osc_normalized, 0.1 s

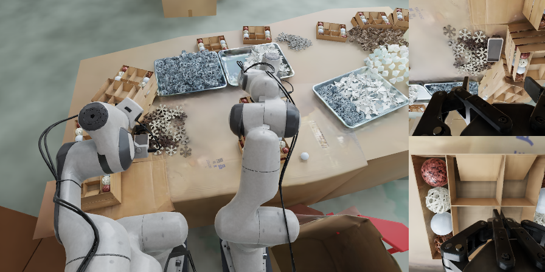R 688 -362 70, -1 -1 -100, -20 98 -1, 2. L 347 230 387, 45 1 -89, -2 100 0, 88. Camera -158 -11 1125, 54 -2 -84, -7 -100 -2

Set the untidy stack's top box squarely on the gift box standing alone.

[0.000, 0.000, 0.000, 0.000, 0.000, 0.000, 1.00, 0.000, 0.000, 0.000, 0.000, 0.000, 0.000, -1.00]
